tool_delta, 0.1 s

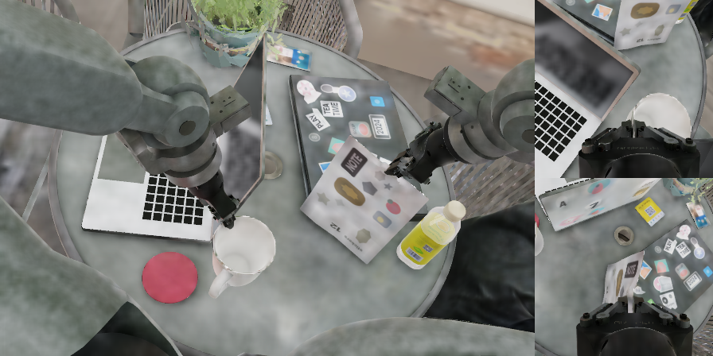R 330 625 476, -13 93 35, 50 -24 83, 8. L 94 710 397, 39 92 5, 57 -19 -80, 5. Camera 857, 17 81 56, 98 -21 0

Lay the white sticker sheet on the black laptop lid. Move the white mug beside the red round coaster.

R507543497500505475492 L498526541502501494495
